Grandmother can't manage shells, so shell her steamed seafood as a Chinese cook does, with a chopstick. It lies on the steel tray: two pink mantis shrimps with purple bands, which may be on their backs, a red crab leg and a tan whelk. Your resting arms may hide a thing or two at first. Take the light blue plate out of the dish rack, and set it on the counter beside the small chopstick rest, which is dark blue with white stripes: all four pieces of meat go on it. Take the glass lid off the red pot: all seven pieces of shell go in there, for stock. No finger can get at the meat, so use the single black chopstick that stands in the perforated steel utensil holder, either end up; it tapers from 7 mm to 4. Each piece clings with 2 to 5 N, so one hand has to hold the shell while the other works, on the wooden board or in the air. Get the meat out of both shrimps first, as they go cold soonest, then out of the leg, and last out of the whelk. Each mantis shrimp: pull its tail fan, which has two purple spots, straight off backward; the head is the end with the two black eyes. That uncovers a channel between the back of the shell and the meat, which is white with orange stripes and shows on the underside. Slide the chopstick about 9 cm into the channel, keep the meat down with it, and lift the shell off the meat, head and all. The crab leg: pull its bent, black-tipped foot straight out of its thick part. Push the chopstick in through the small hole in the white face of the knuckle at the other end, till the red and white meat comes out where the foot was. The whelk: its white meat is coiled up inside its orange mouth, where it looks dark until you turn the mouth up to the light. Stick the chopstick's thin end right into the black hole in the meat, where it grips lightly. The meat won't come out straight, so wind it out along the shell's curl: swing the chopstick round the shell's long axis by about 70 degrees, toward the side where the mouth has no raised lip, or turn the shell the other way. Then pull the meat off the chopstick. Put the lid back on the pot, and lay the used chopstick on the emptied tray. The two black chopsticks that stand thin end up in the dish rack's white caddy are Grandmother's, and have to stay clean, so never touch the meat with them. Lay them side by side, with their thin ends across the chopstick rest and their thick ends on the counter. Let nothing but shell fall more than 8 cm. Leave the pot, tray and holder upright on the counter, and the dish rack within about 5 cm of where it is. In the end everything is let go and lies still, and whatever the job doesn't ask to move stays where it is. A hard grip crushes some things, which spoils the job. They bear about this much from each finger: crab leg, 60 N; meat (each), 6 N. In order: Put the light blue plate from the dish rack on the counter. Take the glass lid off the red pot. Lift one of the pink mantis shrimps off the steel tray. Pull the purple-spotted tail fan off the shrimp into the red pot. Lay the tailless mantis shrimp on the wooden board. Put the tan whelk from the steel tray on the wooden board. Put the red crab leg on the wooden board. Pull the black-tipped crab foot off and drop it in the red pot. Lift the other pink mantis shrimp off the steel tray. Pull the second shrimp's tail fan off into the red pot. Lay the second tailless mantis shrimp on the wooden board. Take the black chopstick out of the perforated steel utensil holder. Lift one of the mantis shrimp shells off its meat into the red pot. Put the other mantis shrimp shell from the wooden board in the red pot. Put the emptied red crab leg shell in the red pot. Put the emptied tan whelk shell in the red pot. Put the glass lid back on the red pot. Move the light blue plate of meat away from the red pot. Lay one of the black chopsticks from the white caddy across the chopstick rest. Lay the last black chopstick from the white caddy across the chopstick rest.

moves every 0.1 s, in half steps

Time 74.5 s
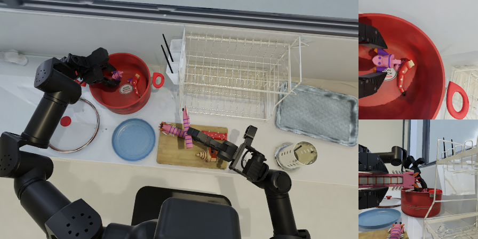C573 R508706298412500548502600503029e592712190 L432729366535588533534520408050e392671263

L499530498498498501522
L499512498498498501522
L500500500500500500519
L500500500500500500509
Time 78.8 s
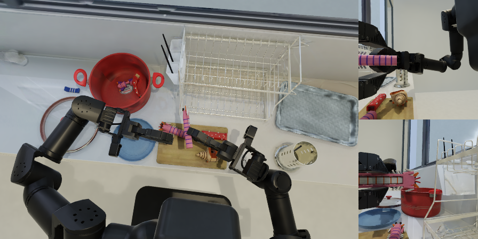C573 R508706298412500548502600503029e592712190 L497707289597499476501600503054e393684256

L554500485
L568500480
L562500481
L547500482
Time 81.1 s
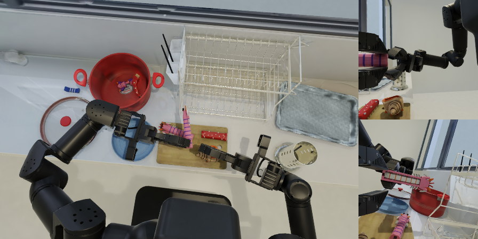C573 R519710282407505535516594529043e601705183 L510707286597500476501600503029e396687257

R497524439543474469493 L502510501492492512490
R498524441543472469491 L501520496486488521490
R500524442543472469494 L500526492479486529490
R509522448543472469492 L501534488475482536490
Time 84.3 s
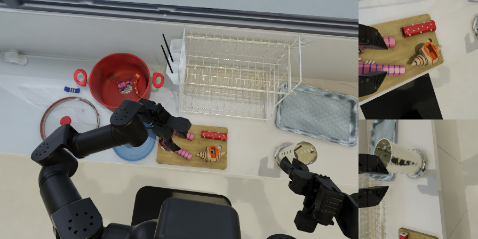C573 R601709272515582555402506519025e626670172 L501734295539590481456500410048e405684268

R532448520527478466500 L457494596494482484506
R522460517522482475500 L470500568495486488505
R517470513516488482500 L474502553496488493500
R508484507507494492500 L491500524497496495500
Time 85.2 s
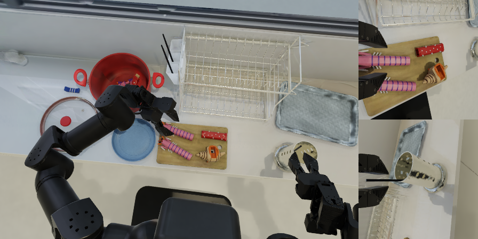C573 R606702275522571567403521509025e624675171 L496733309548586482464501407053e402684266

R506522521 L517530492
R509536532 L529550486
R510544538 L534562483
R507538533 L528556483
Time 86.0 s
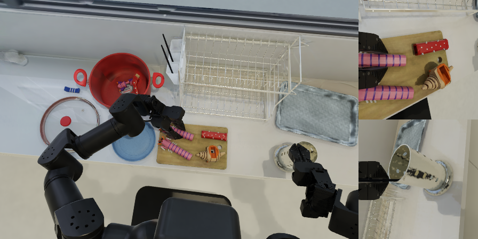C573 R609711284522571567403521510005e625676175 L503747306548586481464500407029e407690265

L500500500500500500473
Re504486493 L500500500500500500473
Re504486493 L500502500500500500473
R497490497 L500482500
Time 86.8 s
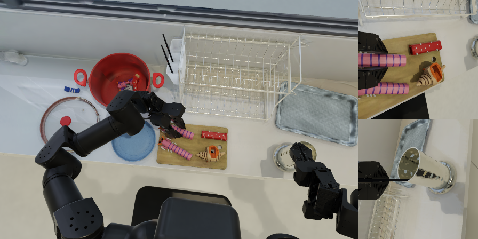C573 R606703284521571567403520509005e629670177 L503738305548586481464499407029e407687267

R496462505 L501486502
R499480504
R501492504
hold
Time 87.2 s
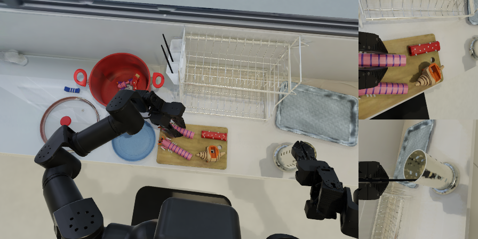C573 R606699284521571567403521509005e630667179 L503737306548586481464500407029e407687267

hold
hold
hold
hold
hold
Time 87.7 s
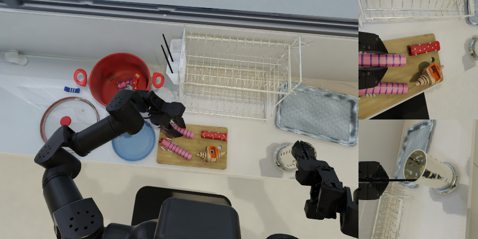C573 R606699284522571567403521509005e630667178 L503737306548586481464500407029e406686267

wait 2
R511484497503504505496 L482498497502502499490
R521468492507508510496 L466498496503506497490
R540442485513514518496 L440498493504510495490
R550422479516520523496 L422498490504514493490
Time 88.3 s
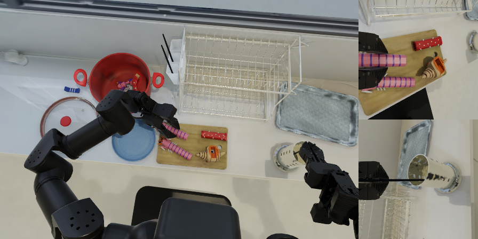C573 R610691282519569570402510517005e628669174 L495736304550585480459503409029e399684262

R569402472523526530496 L397498489507516490490
R575396464524530532496 L386498485508518488490
R572400467525534536496 L376500489507518490490
R560408472522534540496 L379498487507520490490
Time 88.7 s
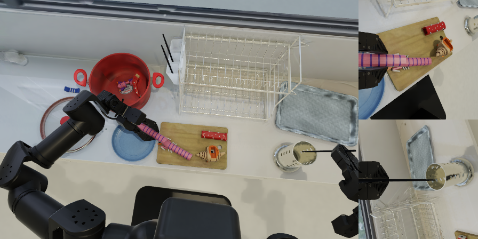C573 R623671276517562576408482536005e624672168 L472734301554581478446513417029e386676252

R514444508509528546496 L395514490507516492490
R473476544499524552496 L413528491504512493490
R445500559492518554496 L450540492501506496490
R439508557491518554496 L476544497
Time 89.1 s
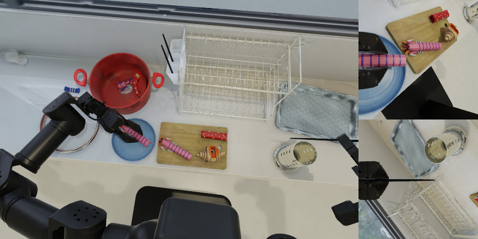C573 R618665284507566575430450551005e626668169 L458739300555580476441518421029e382673248

R437522546487518552496 L497528497
R434532535485516552496 L501512496e505514497
R430548519479516550496 L502504499e503512497
R426558510475516549496
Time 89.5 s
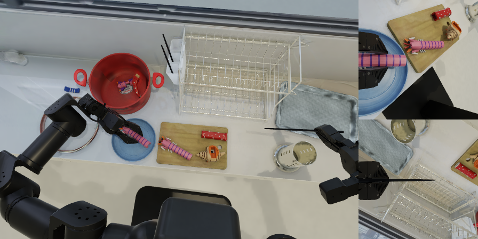C573 R606672291490574567460436565005e628666173 L458741299555580476441517421029e383675247

R423570500473516548496
R423574494471516548496
R422576490469516547496
R424574490472516546496
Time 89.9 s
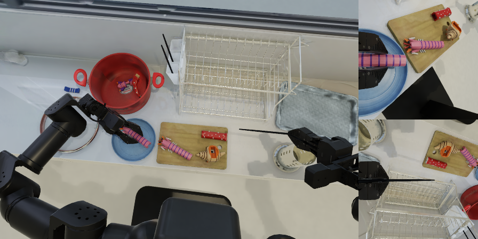C573 R591685290471579555492441581005e629665174 L458741299555580476441518421029e383675247

R422576490471516548496
R422576488469514547496e506494508
R422572483468516545496e509492513
R421572479466518544496
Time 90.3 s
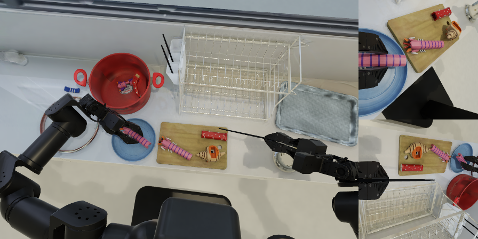C573 R576700289451576544520461590005e630665176 L458742299555580476441517421029e383675247

R414568473463516541496
R413564470461516541496
R410556465458516536496
R410556459457516533496
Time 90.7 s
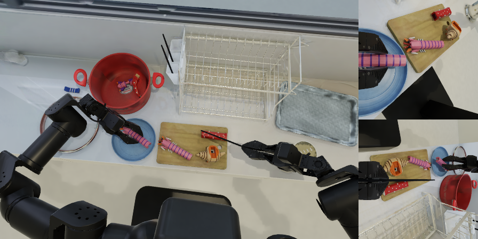C573 R558712282435570530539497592005e632664183 L458742299555580476441517421029e383675247

R409550455456516531496
R408548450452516528496
R409544448449512525496
R415534450455508520496
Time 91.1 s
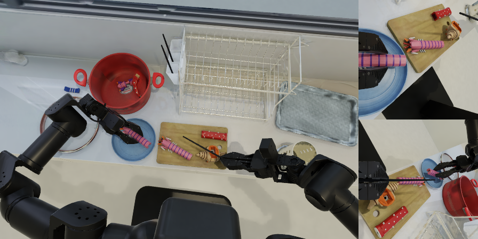C573 R538721272424563515546536581005e635660194 L458742299555580476441517421029e383675247

R453526468470506510496
R457532462468508509496e491546522
R459516477476508510496e486572504
R432512470470508518496
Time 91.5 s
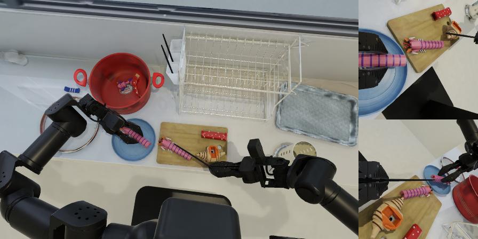C573 R529727265420560506547556568005e634664201 L458742299555580476441517421029e383675247

R419524462458512521496
R400534444449512525496
R406532472461510520496
R409532496473508515496
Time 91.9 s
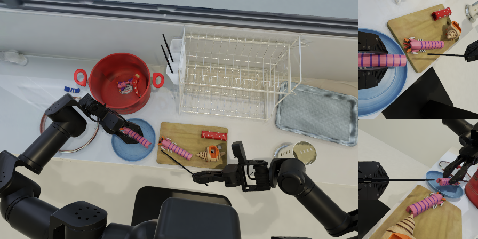C573 R512734258413549497543578545005e625684204 L458742299555580476441517421029e383675247

R428520517487504509496
R448512522494500505496
R474504517
R488498505
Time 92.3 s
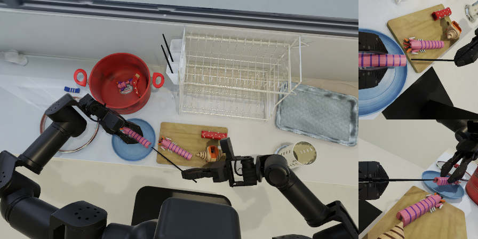C573 R504737261412547496541581541005e618693208 L458742299555580476441517421029e383675247

hold
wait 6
R494500507500498500496
R490500514500496500496
R487500517
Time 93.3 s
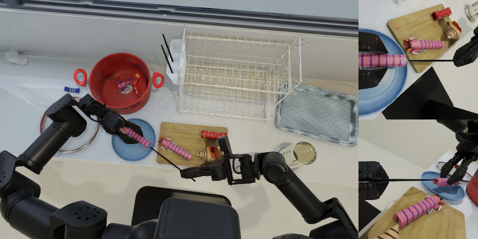C573 R502737262412547494541582541005e616695211 L458742299555580476441517421029e383675247

R487500515
R486502511
R486502511
R481502515
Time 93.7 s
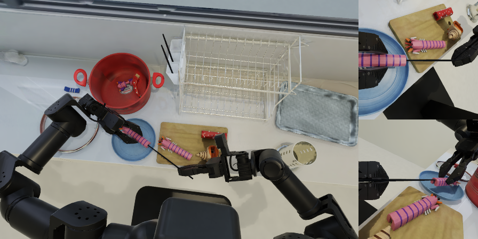C573 R500737264412547494541581541005e613697214 L457742300555580476441517421029e383675247

R475500520 L502498499
R471502521 L500500500
R470502523
R470502523
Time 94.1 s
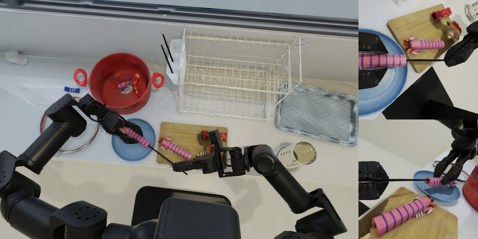C573 R494738269412547494541581541005e608700218 L458742299555580476441517421029e383675247

R470502523
R469502522
R468502524
R470502525
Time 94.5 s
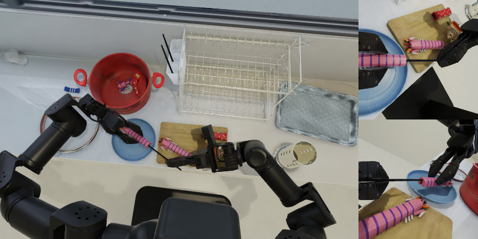C573 R488739273412547494541582541005e603702223 L458742299556580476441517421029e383675247

R470502525
R473500521
R475500520
R486500513 L498490499
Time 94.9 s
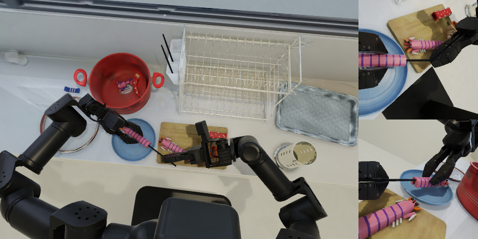C573 R483739277412547494541582541005e598704227 L458741299556580476441517421029e383675247

R494498507 L496480499
L494472498
L496468499
L496468499
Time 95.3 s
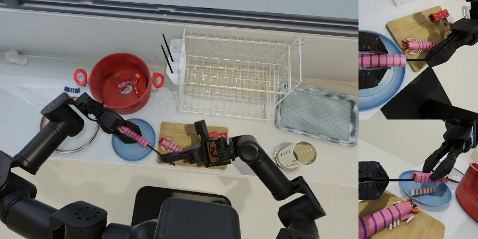C573 R482739277412547494540582541005e598704228 L457737299556579476441517421029e381672247

L496472499
L496482501
L499492502
hold
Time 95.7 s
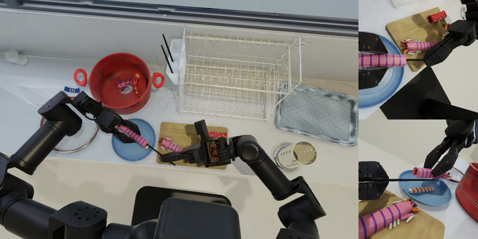C573 R482739277412547494540582541005e598704227 L456734299555580476441517421029e381670246

hold
R514498489 L499480502
R525494480 L499462502500498500490
R543490460 L497436518496486501490
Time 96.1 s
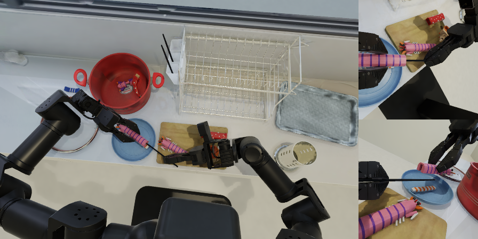C573 R486738275412547494541581542005e602702224 L456729299556579476443516419029e380668246

R553488447 L493420531491476504490
R559498426 L487406550488464505490
R559504407498502501496 L486402563484454506490
R551510404 L481412580484450504490
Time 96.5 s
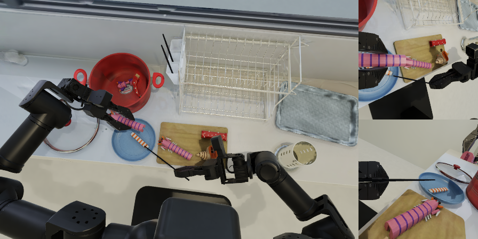C573 R498738260412547495541582541005e613697211 L454712310559579483468504405029e379662247

R544512415 L481422592485448502490
R529508436498502499496e531470436 L476450610488450497490
R523506450e521476450 L475472622493454494490
R508500473 L471500627496458493490
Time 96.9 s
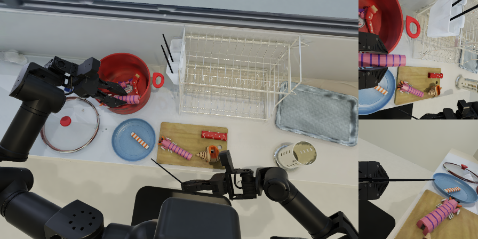C573 R504740249412547495541582540005e620691199 L449704332564577498501497400029e383665254

R503500490 L472512625500462492490
L469522626500462492490
L470520625499464489490
L472536617499466489490
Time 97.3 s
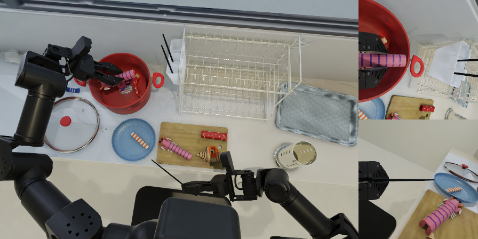C573 R504740248412547495541582540005e620691198 L443708357567573515527496404029e392670264

L472552611500468492490
L481574572499478496490
L489584536499488498490
L493574510
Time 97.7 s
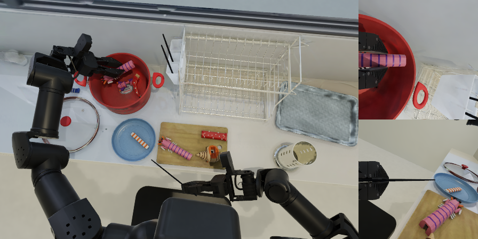C573 R504739248412547495541582540005e620691198 L440721370567570524539495408029e401674271

L498560501
L498530499500500500520
L499514498500500500520
L500502500500500500517
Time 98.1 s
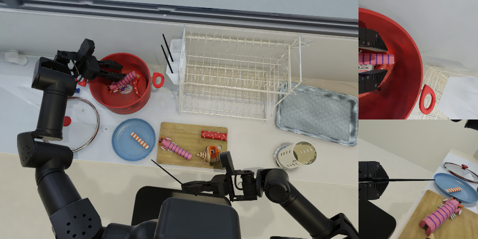C573 R504739248412547495541582540005e620691198 L440727370567570524539495408042e403676271

L500502500500500500508
L496482499
L492462498
L493428488502502501500
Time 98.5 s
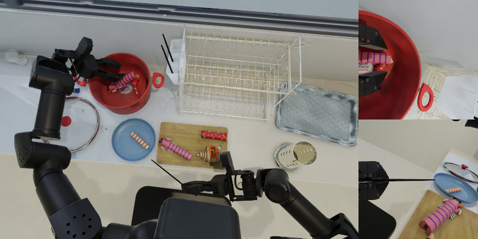C573 R504739248412547495541582540005e620691198 L439722369567571524539494408047e401675270

L496406478504506501500
L528426441507520506500e459496463
L560458409510532509500e456508450
L581494388512540510505
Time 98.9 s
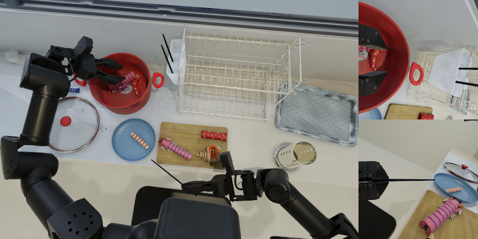C573 R504739248412547495541582540005e620691198 L446710356567572517524501403047e393673263

L579508386512540510505
L582518384509538511506
L581522386507538510500
L581530386504538507500
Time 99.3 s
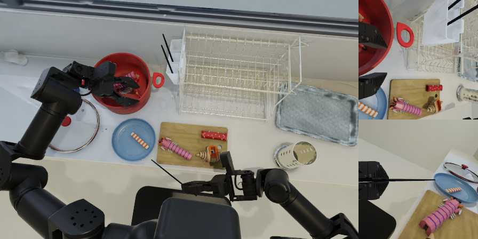C573 R504739248412547495541582540005e620691198 L462712334565576505498508400053e387674255

L579536388502538507500
L579544388500536506500
L578548391498534506500
L575556393494534507500
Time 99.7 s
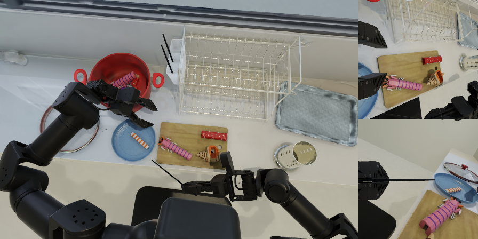C573 R504739248412547495541582540005e620691198 L477721313561579489473507404053e388677254

L577558393492534506500
L570554402491530504500
L561548412491526504500e533544508
L544538436495520503500e528536504
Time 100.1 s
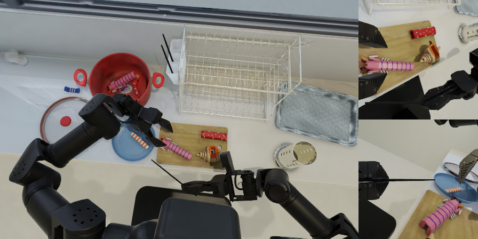C573 R504739248412547495541582540005e620691198 L490731295554580474455502411053e393684256

L535526450496514501500
L516514475498508501500
L505506489
hold
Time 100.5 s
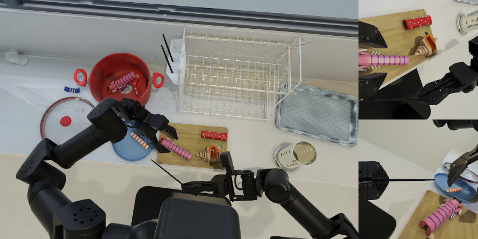C573 R504739248412547495541582540005e620691198 L494734290553579470450500413053e396687256

hold
L510514495
L517528491
L528546481
L534556477
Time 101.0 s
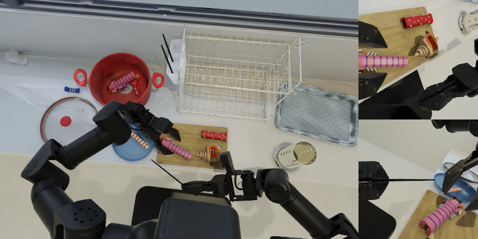C573 R504739248412547495541582540005e620691198 L498740289553580471450501413053e398689256

L532550476
L524538482
L511520491500500500460
L504508495500500500460
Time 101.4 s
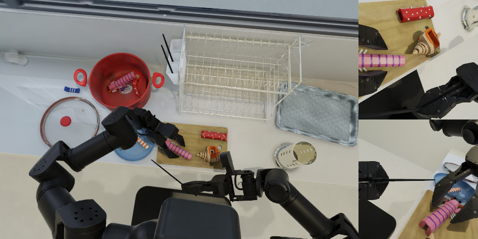C573 R504739248412547495541582540005e620691198 L502746286552580470450500413037e400693256

L501502498500500500460
L501502498500500500473
L501502498500500500473
L501502498500500500473
L501482498
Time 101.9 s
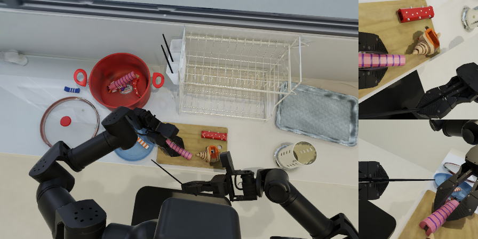C573 R504739248412547495541582540005e620691198 L502746286552580470450500413028e400692256

L501462498
L499446502
L500444506
L500464506
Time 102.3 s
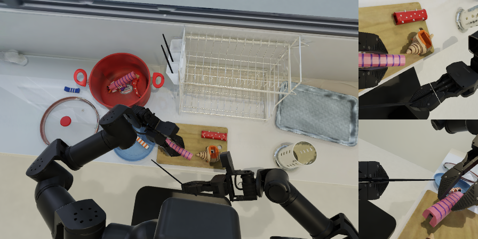C573 R504739248412547495541582540005e620691198 L502738285552580470450500413028e400691257

L501484504
L499496504
L499496504
L499496504
L499496502
hold
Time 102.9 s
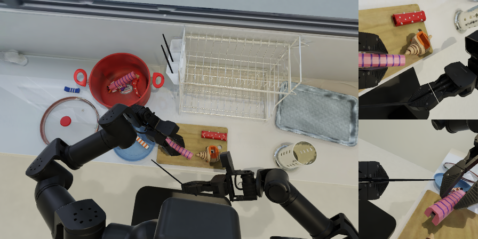C573 R504739248412547495541582540005e620691198 L502736286552580470450500413028e399690257

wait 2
L482498503501502498490
L463498506501502496490
L432500511504504495490
L415500513504506493490
